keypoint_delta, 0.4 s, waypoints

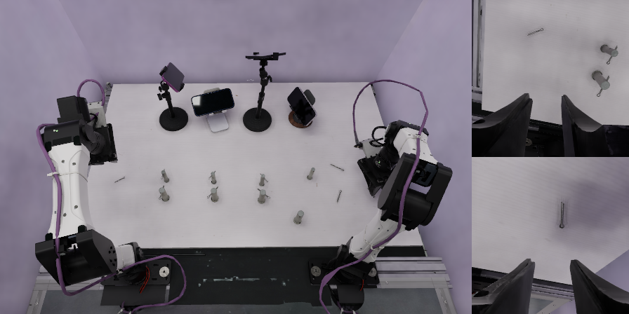R 456 896 429, 0 100 -4, 94 2 35, 37. L -360 738 447, -11 87 49, 98 0 21, 30. Camera 960, 0 85 52, 100 0 0

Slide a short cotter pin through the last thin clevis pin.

R503522503497501503503499512 L500500500500500500500500500
